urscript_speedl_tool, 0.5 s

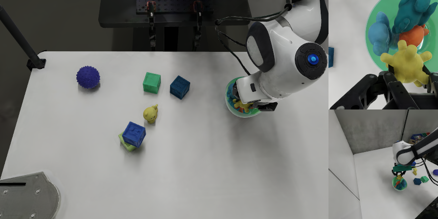R 258 722 398, -7 96 27, 85 20 -48, 40. Camera 836, 0 89 46, 100 0 0

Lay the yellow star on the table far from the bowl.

speedl(in_tool([-0.115, -0.211, -0.049, -0.16, -0.06, -0.64]), a=5)
rq_move(253)
